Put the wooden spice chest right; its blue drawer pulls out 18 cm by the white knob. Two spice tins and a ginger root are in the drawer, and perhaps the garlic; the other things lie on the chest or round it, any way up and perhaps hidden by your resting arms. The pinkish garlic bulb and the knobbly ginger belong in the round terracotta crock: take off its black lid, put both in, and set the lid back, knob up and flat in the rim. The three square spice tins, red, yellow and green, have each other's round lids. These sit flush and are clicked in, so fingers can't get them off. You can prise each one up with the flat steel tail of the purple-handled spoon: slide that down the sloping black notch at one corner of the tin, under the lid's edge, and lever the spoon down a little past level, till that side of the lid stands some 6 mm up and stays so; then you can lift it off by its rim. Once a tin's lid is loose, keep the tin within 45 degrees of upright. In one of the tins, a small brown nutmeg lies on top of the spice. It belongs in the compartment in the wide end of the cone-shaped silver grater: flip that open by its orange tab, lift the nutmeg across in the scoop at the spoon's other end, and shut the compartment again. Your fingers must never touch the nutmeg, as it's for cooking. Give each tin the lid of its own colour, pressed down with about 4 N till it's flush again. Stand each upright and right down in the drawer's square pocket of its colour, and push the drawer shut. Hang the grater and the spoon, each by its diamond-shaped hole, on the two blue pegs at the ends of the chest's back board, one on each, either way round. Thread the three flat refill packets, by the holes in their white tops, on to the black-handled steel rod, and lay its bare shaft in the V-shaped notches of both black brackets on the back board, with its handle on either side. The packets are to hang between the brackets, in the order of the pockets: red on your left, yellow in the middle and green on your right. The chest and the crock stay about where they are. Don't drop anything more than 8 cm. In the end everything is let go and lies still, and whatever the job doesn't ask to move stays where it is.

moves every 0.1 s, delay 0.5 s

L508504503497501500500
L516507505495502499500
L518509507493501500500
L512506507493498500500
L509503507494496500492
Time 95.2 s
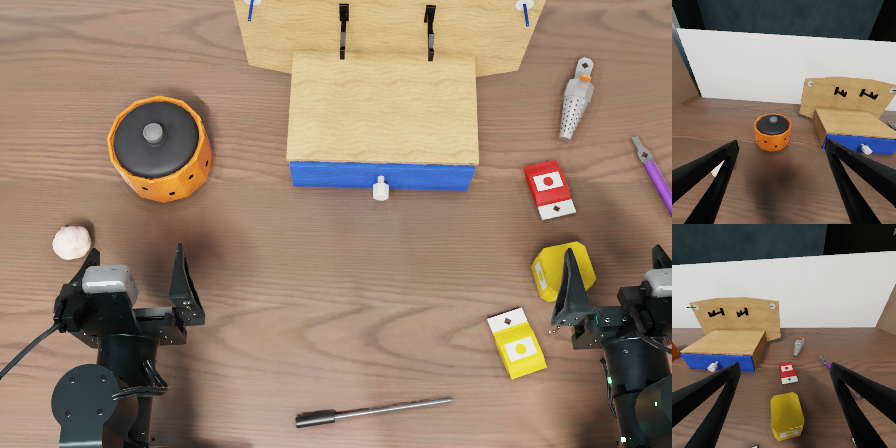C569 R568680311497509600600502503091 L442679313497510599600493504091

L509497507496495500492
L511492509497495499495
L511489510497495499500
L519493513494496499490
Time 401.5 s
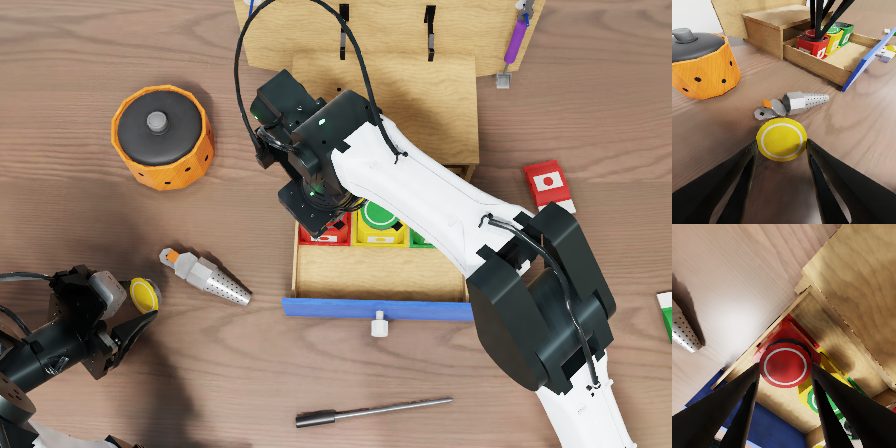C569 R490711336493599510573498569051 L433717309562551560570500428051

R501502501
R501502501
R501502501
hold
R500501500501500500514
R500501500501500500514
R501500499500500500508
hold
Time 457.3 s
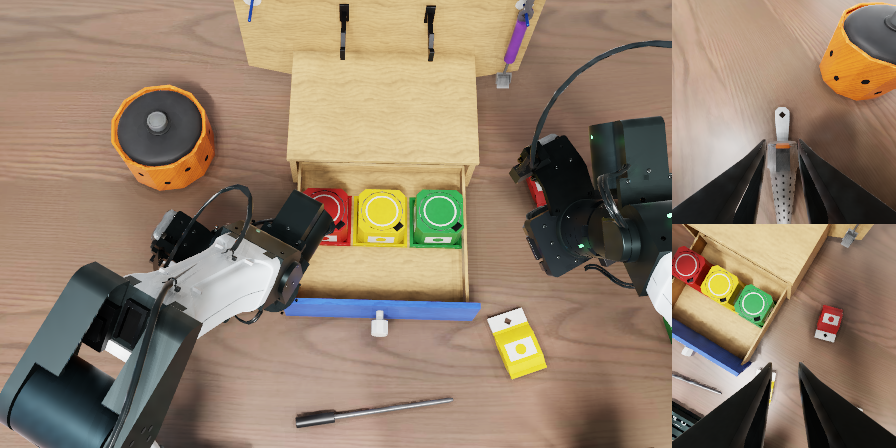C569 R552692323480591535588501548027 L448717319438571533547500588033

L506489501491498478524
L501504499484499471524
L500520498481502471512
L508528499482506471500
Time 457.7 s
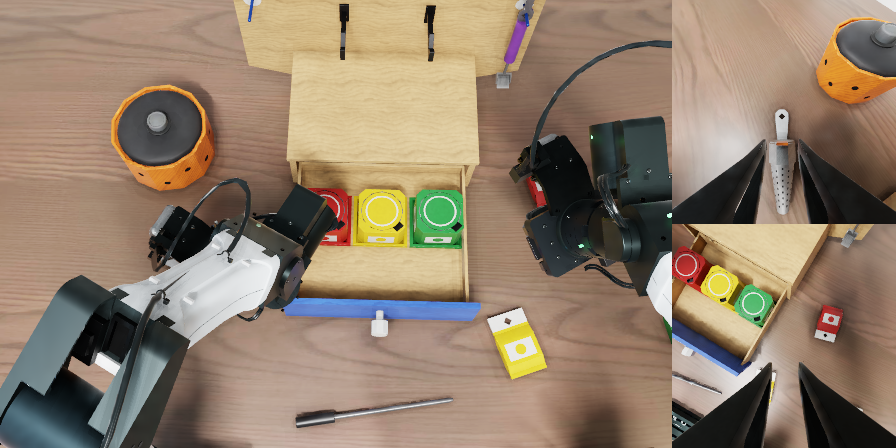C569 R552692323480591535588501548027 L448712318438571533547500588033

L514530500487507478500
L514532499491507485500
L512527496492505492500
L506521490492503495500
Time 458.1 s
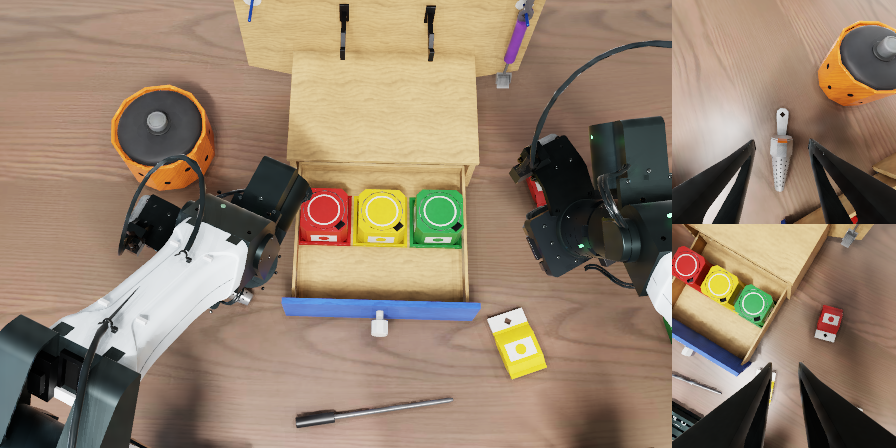C569 R552692323480591535588501548027 L447708318450583525541498591057

L503515491493502497500
L502513492494502497500
L502513492495502497500
L502513492495502498500
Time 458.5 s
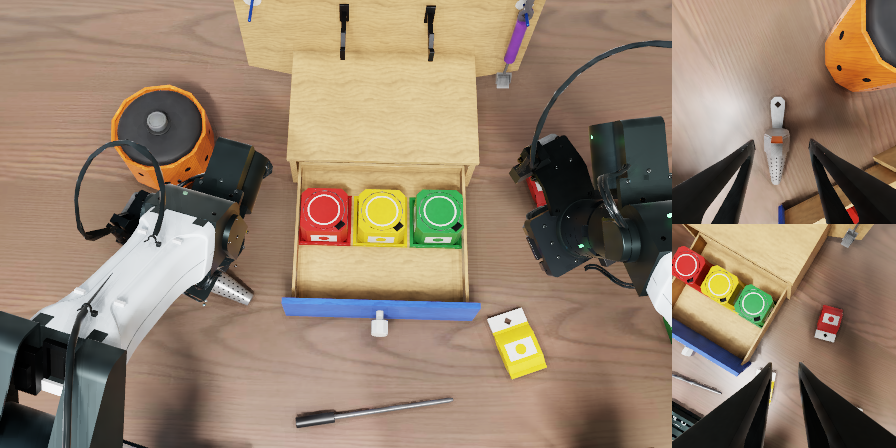C569 R552692323480591535588501548027 L449714320468593519544497590057

L501510493495501498500
L501506497497500499500
L500503499
hold
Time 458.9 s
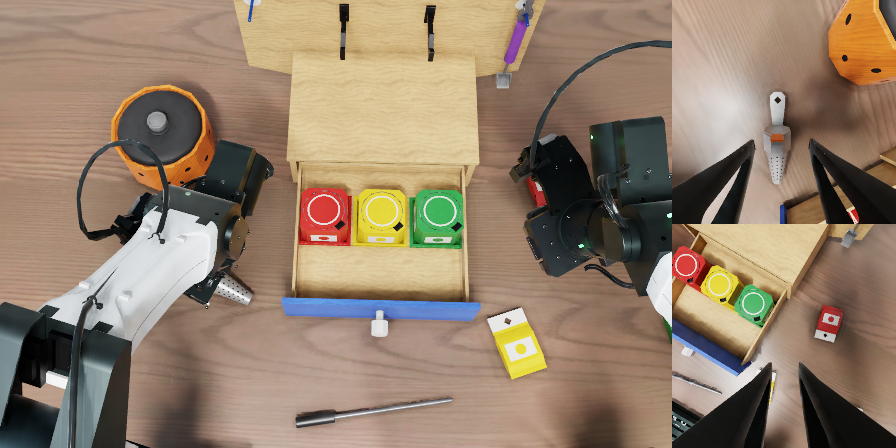C569 R552692323480591535588501548027 L450715320470594518545498589057

hold
hold
L499505498
L498510497499500501500
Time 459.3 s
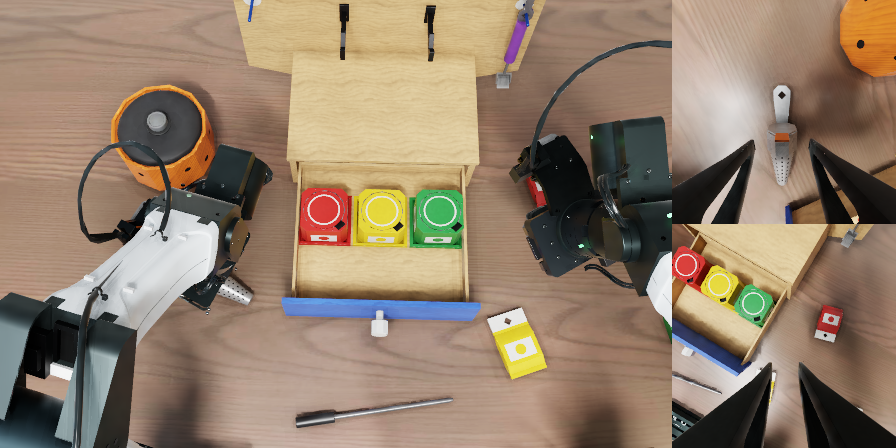C569 R552692323480591535588501548027 L450718318471595514546500589057

L498511496
L498510497
L499508500
L499508500
L499508501
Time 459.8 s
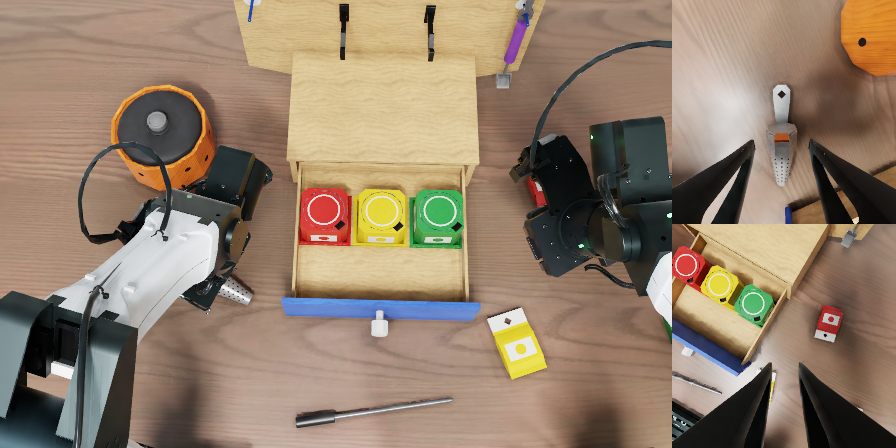C569 R552692323480591535588501548027 L450719318472595514546500589057

L499508502501500501500
L499507503
L499504501
L498501501
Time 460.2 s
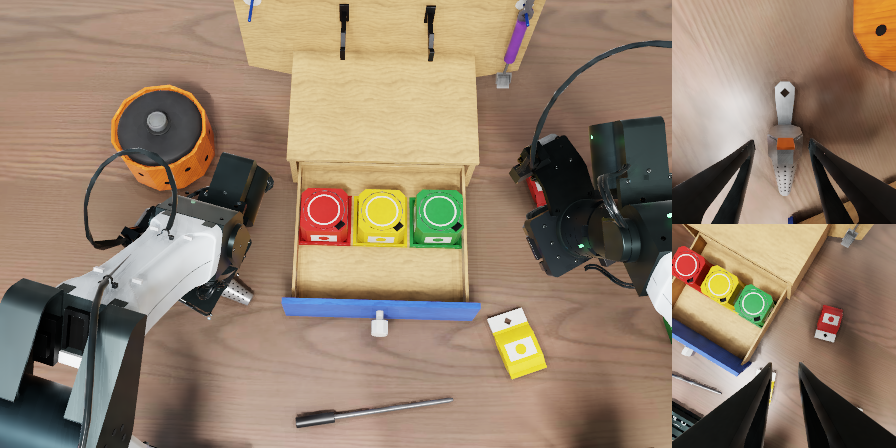C569 R552692323480591535588501548027 L450723317471595513546501589057

hold
hold
L499500501501500501460
L499499501501500501460
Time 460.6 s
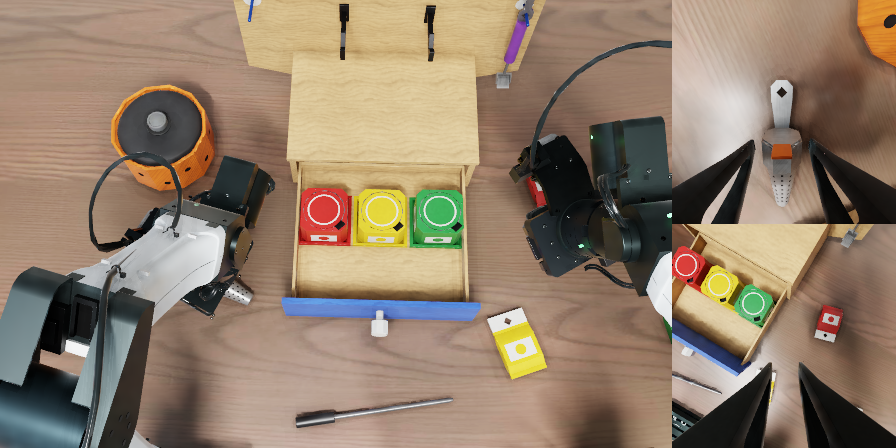C569 R552692323480591535588501548027 L450725318471595514546501589057

L499500500500500501463
L499500500500500501464
L499499500500500501464
L499499500500500501464
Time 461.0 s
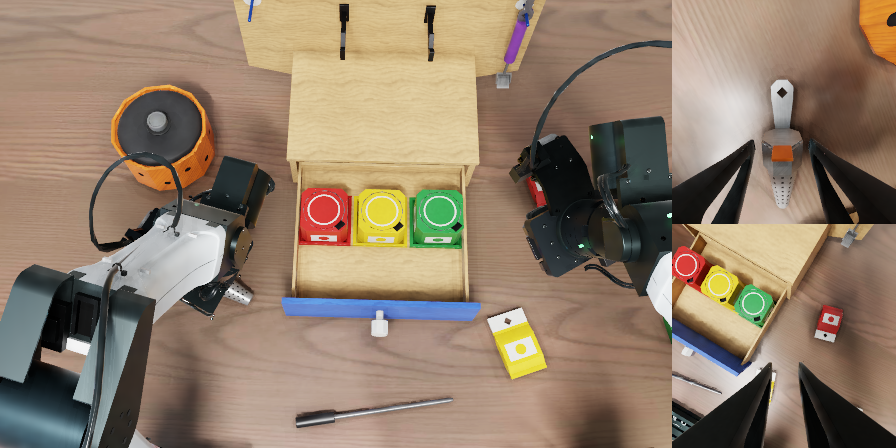C569 R552692323480591535588501548027 L450725318471595514546501589047

hold
hold
hold
hold
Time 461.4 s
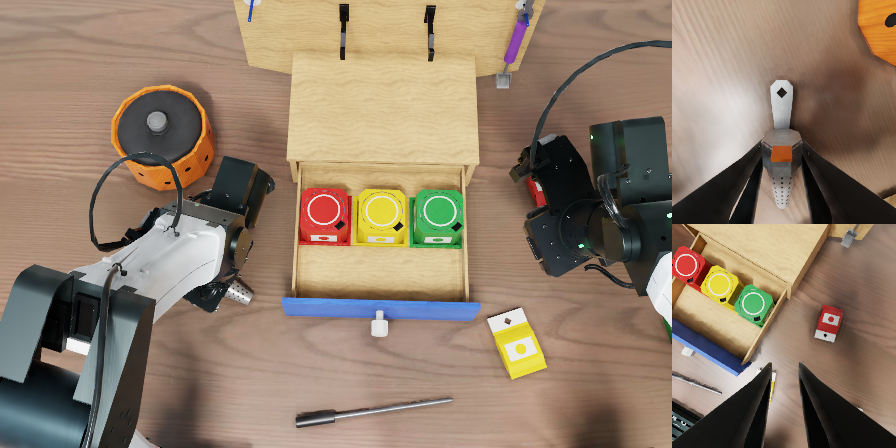C569 R552692323480591535588501548027 L450725318472595514546500589036

L501493506503500500490
L503487511505500499490
L505477510505501499490
L508466510505502499490
L510460513508504499490
L512459518511506499490
L516462529518514504490
L519463541524520508490
L521466550527525513490
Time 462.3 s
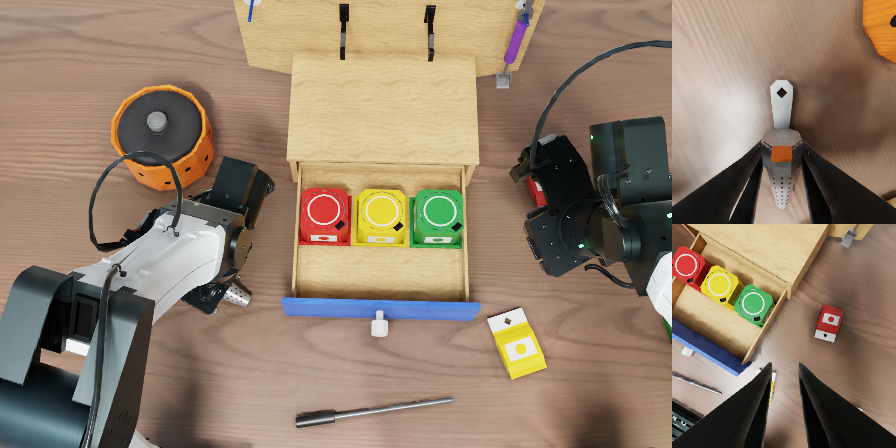C569 R552692323480591535588501548027 L449723316470595511546504589036

L517472545525527518490
L511474541524527521490
L507473540524527523490
L507471540524528524490
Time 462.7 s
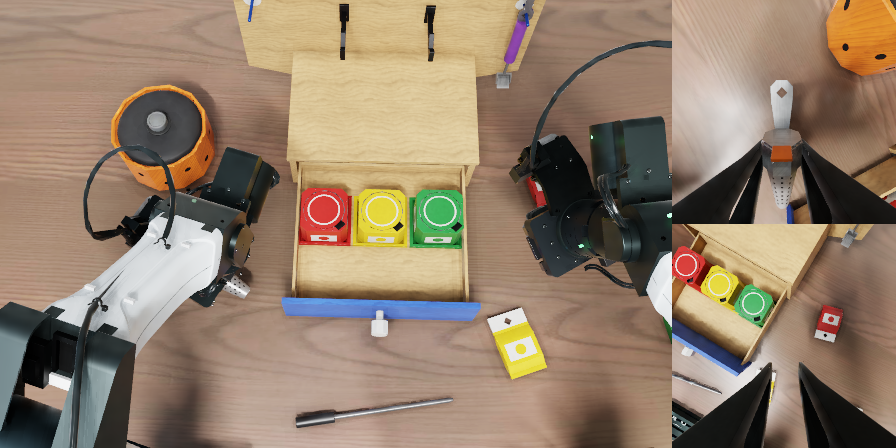C569 R552692323480591535588501548027 L452715321469592524552496585036

L510472539523528526490
L513472541522529528490
L516473544522528529490
L518477543521529529490
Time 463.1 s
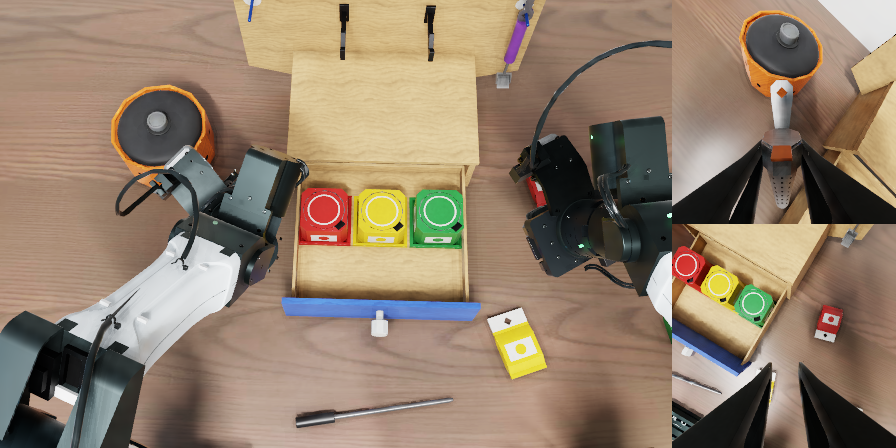C569 R552692323480591535588501548027 L458706342470569566576475560036

L522482540519530529490
L522494533512527525490
L521497530508523519490
L520493529506517511490
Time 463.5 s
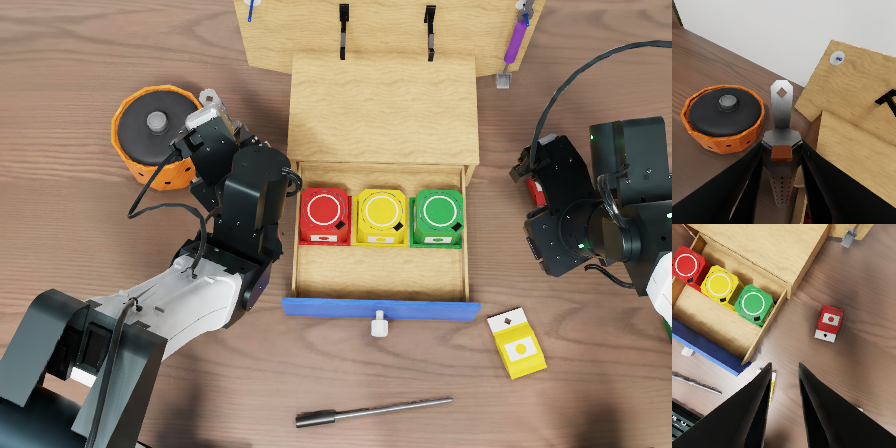C569 R552692323480591535588501548027 L462693359479533592592474530036

L517489527506512506490
L514486520506509502490
L511485513505507500490
L510483509505506499490
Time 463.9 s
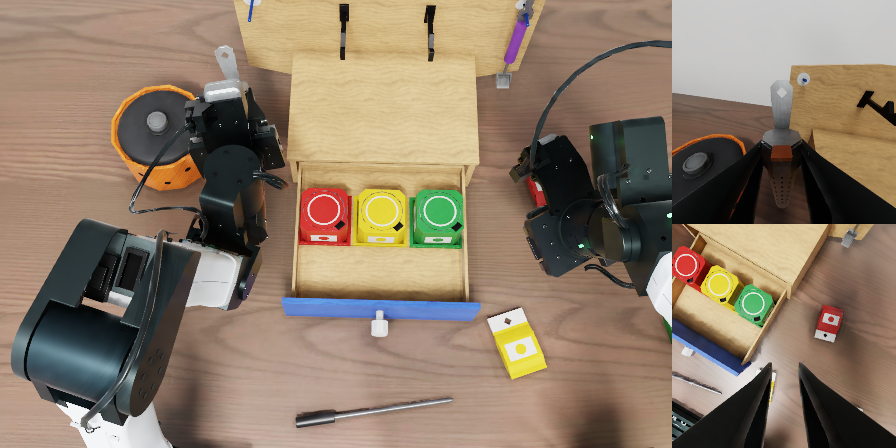C569 R552692323480591535588501548027 L463693368491517598599493510036

L509482509506506499490
L509482509506506499490
L509482509506506499490
L508486506504505499490
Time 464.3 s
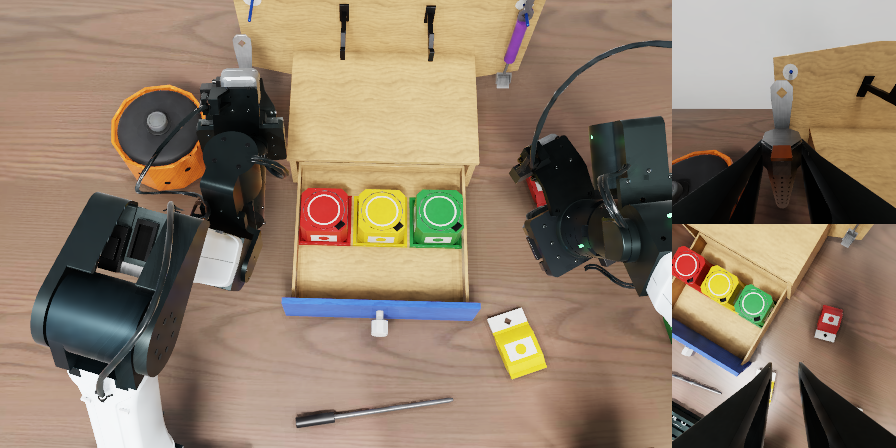C569 R552692323480591535588501548027 L466695374497516599600500503036

L505492503502503499490
L503495501
L501496501
L500496501
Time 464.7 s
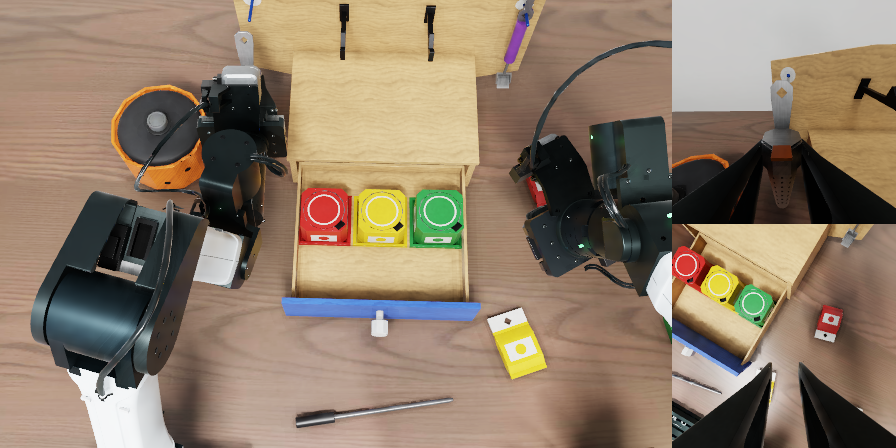C569 R552692323480591535588501548027 L467693375500513599600500500036

L499497500
L499498500
L499498500
L499498500
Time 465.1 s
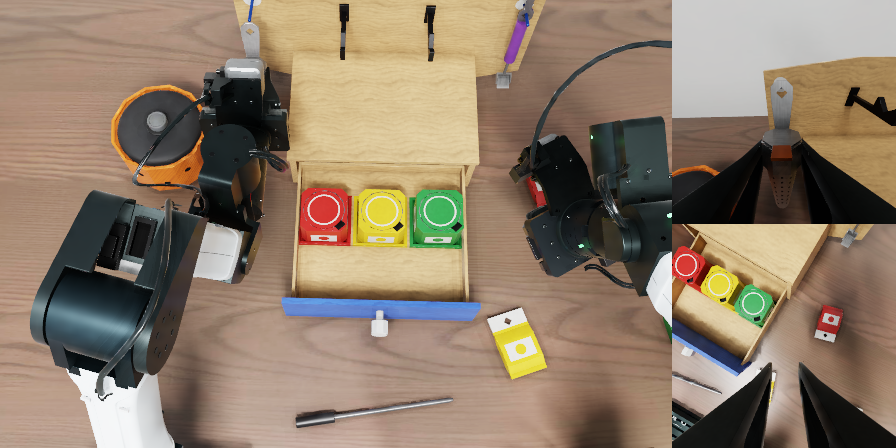C569 R552692323480591535588501548027 L468692376503512599600500497036

L499498500
L499498500
L499498500
L499498500
L499498500
L499498500
hold
L499498502
L499499504
L498499505501499499490
L498501505
L499504503
L500505502
L500507501
L500507501
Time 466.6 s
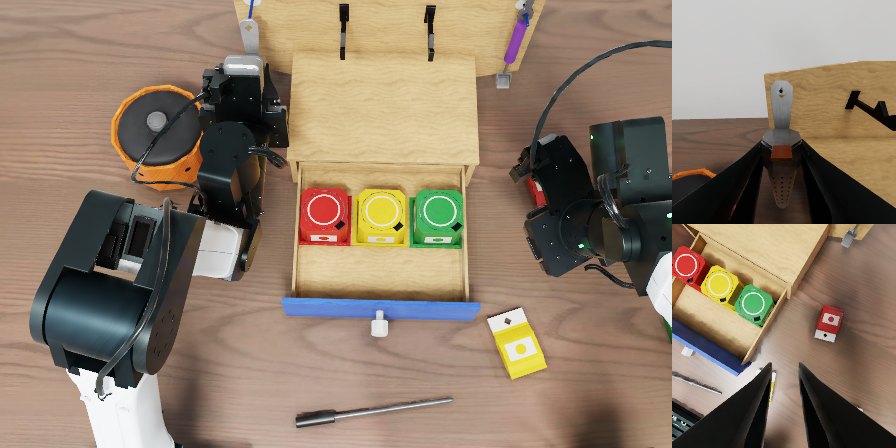C569 R552692323480591536588501548027 L468690377503511599600499497036

L500508501
L500508500
L500508500
L500508500
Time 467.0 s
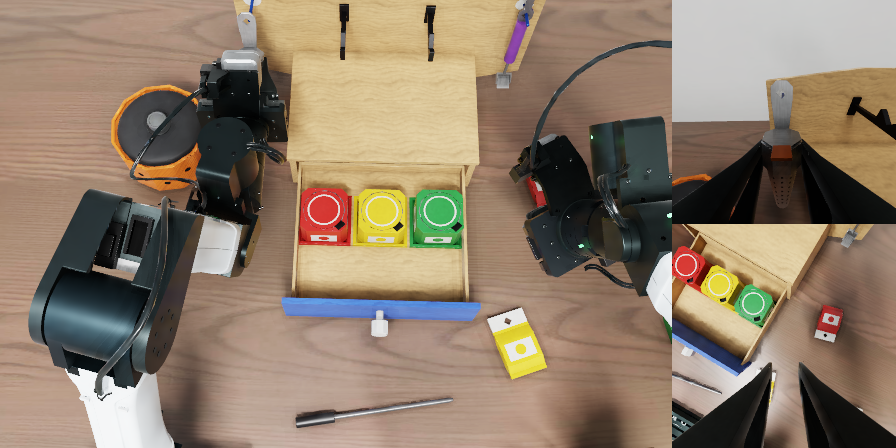C569 R552692323480591536588501548027 L468689378502510599600499498036

L500507500
L500505500
L500502500
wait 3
L501500501
L503501502500501501490
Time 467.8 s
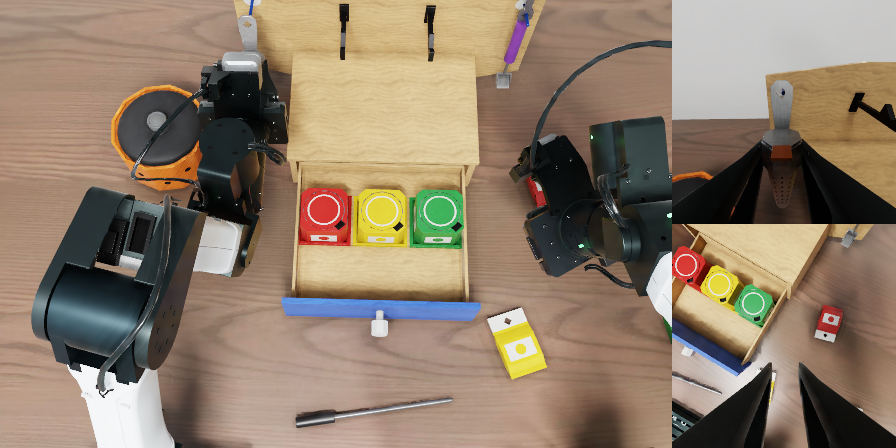C569 R552692323480591536588501548027 L468691378502511599600499498036

L503501502
L502500501
hold
L502500500
L502500500
L502499500
hold
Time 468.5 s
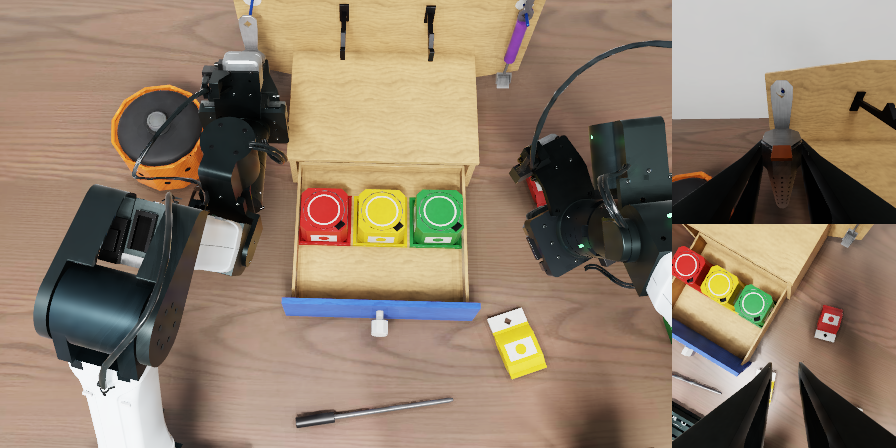C569 R552692323480591536588501548027 L468691378502511599600499498036

L502499501
L502500500
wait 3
L501501502
L501502505
L500502507
L500503507
L499502504
L498501503
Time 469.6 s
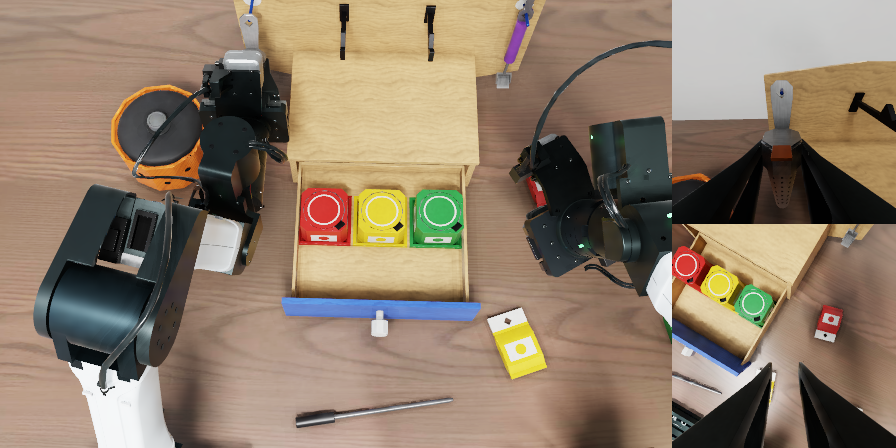C569 R552692323480591536588501548027 L468691378503511599600499497036

L498501502
L498501501
L498501501
L498501501
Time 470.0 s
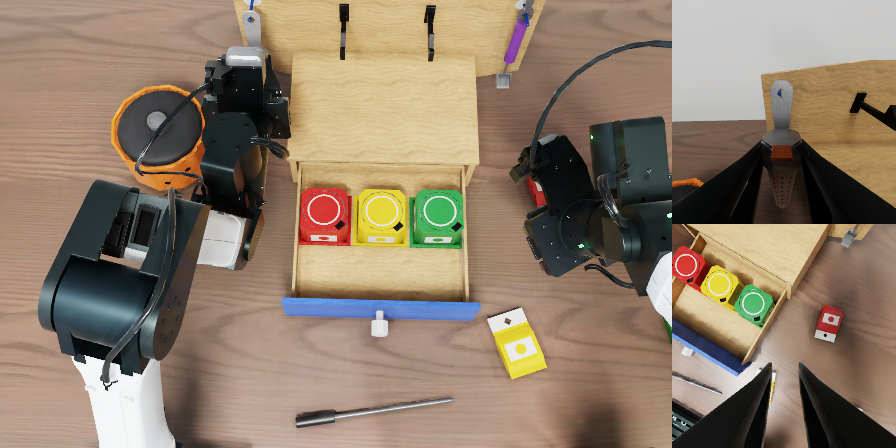C569 R552692323480591536588501548027 L469692380503511599600499497036

hold
hold
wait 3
L500501503500499500490
L499502506
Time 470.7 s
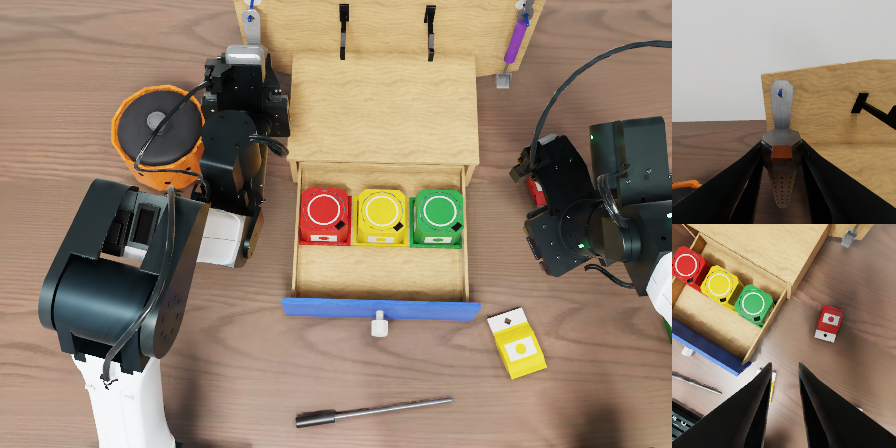C569 R552692323480591536588501548027 L468692381503511599600499497036

L499502505
L498502505499498499490
L499502506
L498501506
L498502503
L498501501
